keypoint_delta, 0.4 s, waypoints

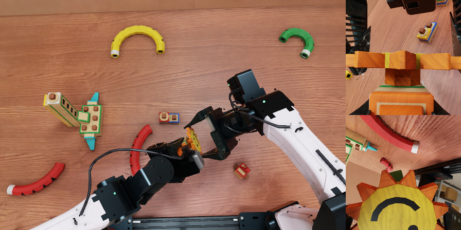R 48 727 191, -77 61 -19, 44 29 -85, 81. L 15 740 182, 54 50 68, 44 53 -73, 31. Camera 908, -1 94 34, 100 1 0

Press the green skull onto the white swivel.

R492521493515505440484471509 L505482499505469517532502473
